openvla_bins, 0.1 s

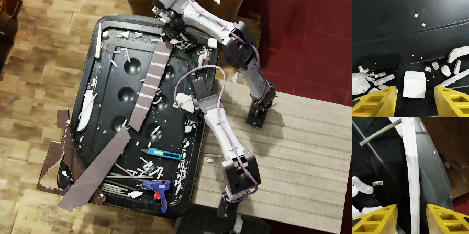R -2 -355 1286, -7 4 100, 66 -75 8, 31. L 79 -23 1247, -16 7 99, 35 -93 12, 41. Camera 1259, 0 -12 -99

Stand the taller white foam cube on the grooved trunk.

129 129 127 128 128 128 82 128 127 127 128 128 128 107
